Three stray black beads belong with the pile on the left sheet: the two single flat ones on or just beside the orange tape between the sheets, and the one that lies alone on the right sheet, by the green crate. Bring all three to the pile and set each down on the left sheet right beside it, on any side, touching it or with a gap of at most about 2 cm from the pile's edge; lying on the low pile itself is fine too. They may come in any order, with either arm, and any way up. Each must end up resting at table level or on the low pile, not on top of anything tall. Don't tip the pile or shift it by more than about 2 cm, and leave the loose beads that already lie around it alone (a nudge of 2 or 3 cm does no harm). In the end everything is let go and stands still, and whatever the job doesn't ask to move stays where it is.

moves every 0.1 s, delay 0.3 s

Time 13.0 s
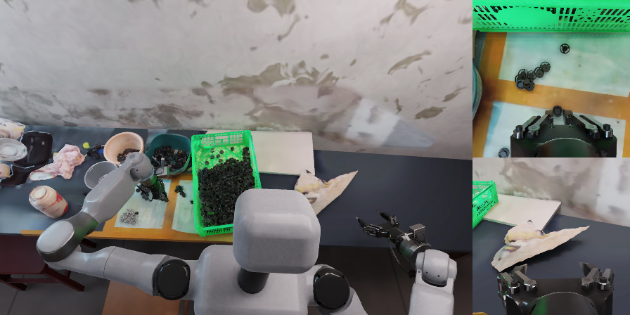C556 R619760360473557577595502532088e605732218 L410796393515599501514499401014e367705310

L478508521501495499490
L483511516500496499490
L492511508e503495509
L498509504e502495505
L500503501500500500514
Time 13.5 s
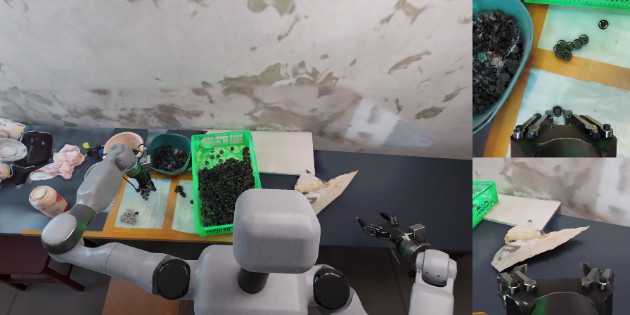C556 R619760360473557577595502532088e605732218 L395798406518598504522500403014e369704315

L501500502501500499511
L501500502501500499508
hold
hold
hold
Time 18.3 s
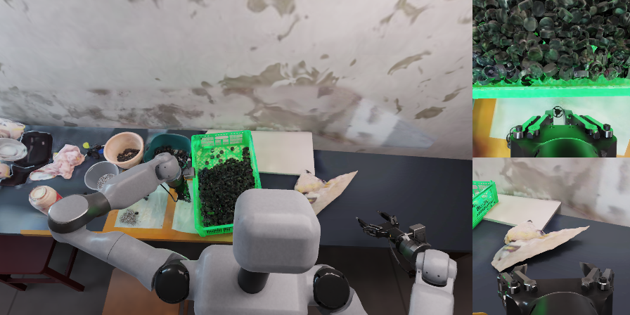C556 R619760360473557577595502532088e605732218 L433795392516599501511500401014e373692321

L437501516501499499490
L444505513
L451507512500499499490
L463510508
L469513505
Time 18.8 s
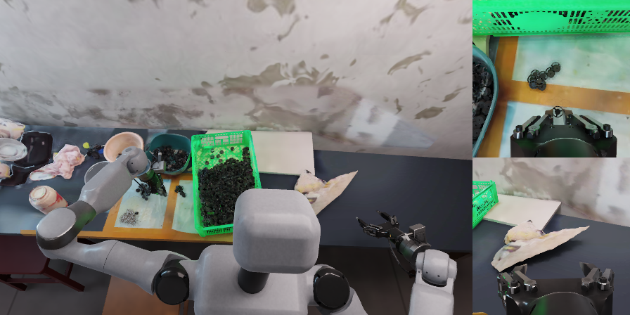C556 R619760360473557577595502532088e605732218 L406795398518598502510501400014e370693314

L483513502
L492512501
L498508499500500500514
L499504499500500500511
L499501499500500500508
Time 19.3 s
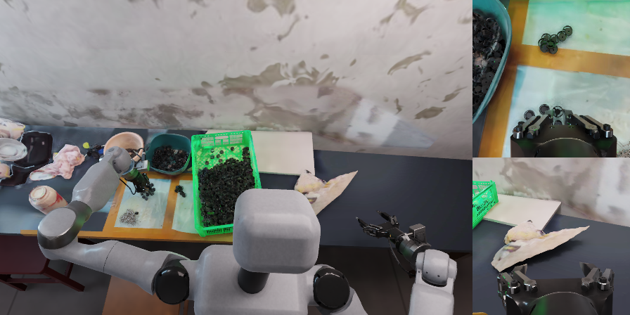C556 R619760360473557577595502532088e605732218 L394800400518598502510500400015e370695314

L499501499
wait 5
L500495499
L500488500
L496471501500500499540
L492457501500500499540
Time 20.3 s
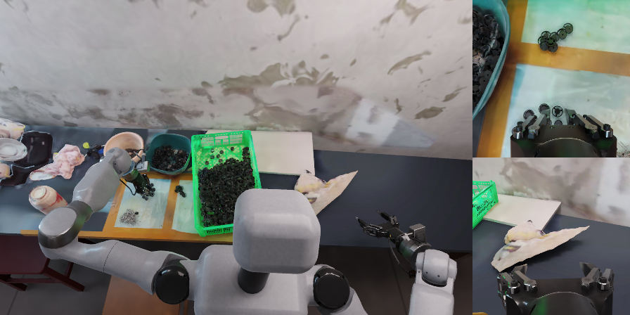C556 R619760360473557577595502532088e605732218 L394800400518598502510500400024e369695313

L483453503502500500540
L478456502503500500534
L481470502502499499522
L486480503502499500510e500494495
L493490502e501493498
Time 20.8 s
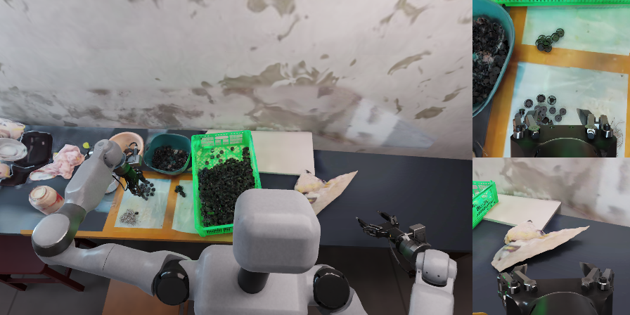C556 R619760360473557577595502532088e605732218 L388783397518598500509498400077e369694309

L498496501
hold
L501498502
L501498502
L500498501
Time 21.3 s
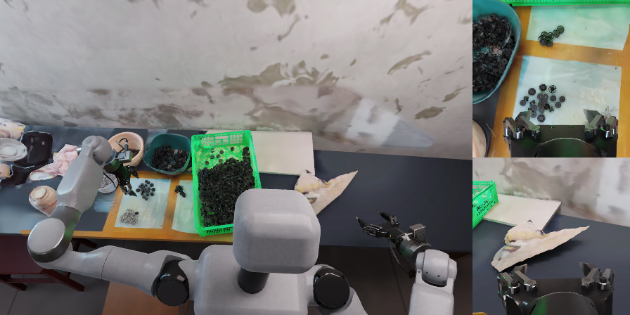C556 R619760360473557577595502532088e605732218 L384779397518598502510500401087e368693307

hold
hold
hold
hold
hold
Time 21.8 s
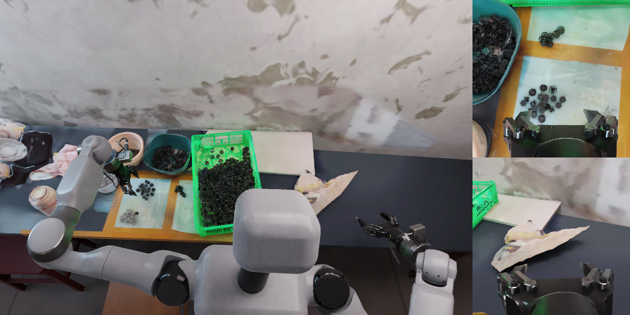C556 R619760360473557577595502532088e605732218 L384778398518598502510500400087e368693307

hold
hold
hold
hold
hold
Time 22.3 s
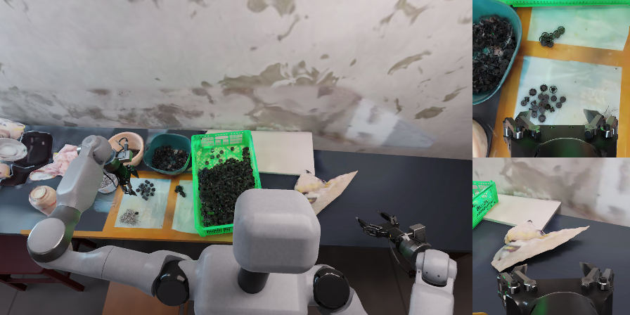C556 R619760360473557577595502532088e605732218 L384778398518598502510500400087e368693307

hold
hold
hold
hold
hold
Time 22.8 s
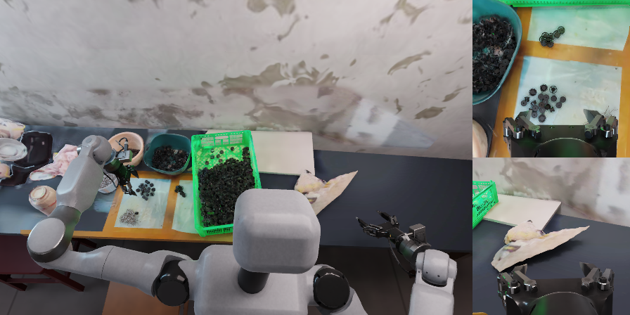C556 R619760360473557577595502532088e605732218 L384778398518598502510500400087e368693307

done
